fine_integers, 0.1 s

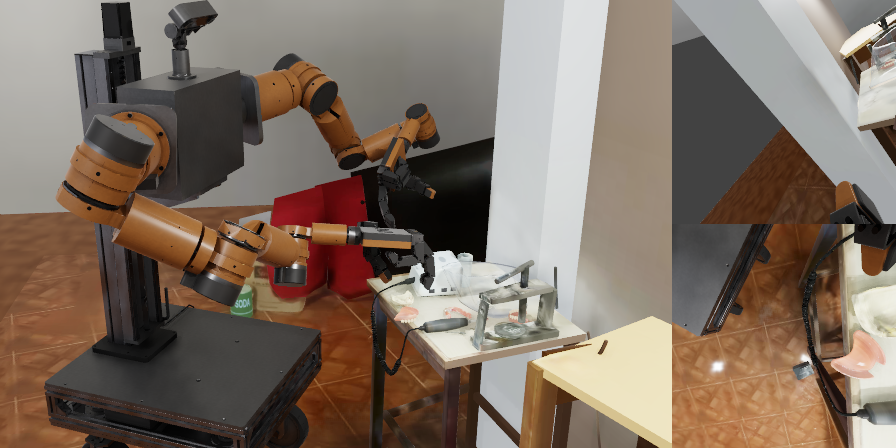R 493 37 70, 4 2 -100, -98 20 -4, 77, tips -95 -67 155, -121 -146 154, -98 -167 152, -37 -90 43, -18 -109 35. L 428 510 137, 93 -3 -37, -3 -100 1, 151, tips -94 46 167, -183 208 115, -159 231 111, -37 91 42, -19 109 35. Camera 940 -1679 864, -32 88 -34, 94 34 0
49303,3663,6961,-19617,23939,-149,7694,-9482,-6684,15488,-12126,-14639,15380,-9805,-16736,15217,-3716,-9037,4321,-1841,-10868,3546,42822,50997,13667,25814,-244,17481,15100,-9422,4597,16679,-18328,20760,11477,-15927,23144,11126,-3717,9071,4244,-1860,10934,3466

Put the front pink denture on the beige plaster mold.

51106,3255,8072,-20081,22631,-284,7626,-9481,-6643,15519,-12073,-14580,15391,-9744,-16664,15232,-3763,-9068,4242,-1848,-10877,3544,42822,50998,13666,25814,-244,17481,15100,-9422,4597,16679,-18284,20727,11531,-15919,23137,11136,-3730,9078,4219,-1868,10938,3449
